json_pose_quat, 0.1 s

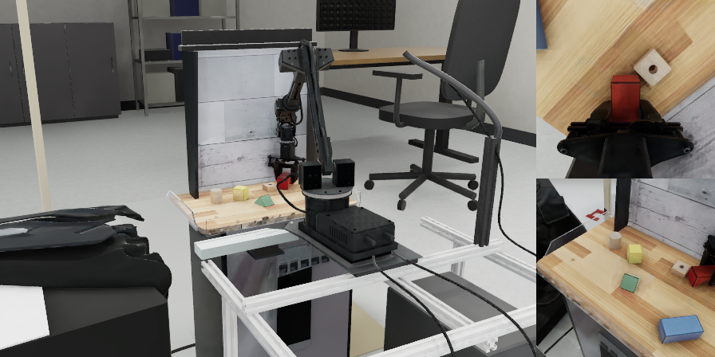R 365 -117 23, 1 0 -100, 72 69 0, 30. Camera -836 561 436, 85 -44 -29, -46 -89 -1
{"arm": {"position": [0.365, -0.117, 0.023], "rotation": [0.002, 0.392, 0.920, 0.001], "gripper": 0.030}}

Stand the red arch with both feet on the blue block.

{"arm": {"position": [0.365, -0.119, 0.033], "rotation": [0.005, 0.392, 0.920, 0.001], "gripper": 0.018}}
